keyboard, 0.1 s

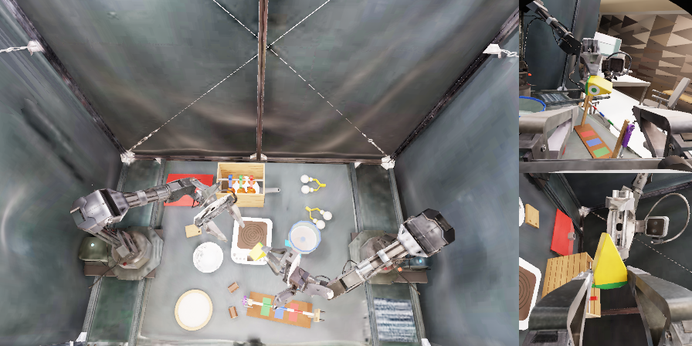R 34 951 183, -84 17 52, 0 -95 31, 31. L -65 957 251, 68 -6 -73, -71 -27 -65, 68. Camera 1233, 2 90 43, 100 -2 0

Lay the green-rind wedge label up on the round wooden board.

R> a2 s1 i1 j1 x15 L> d3 r1 s3
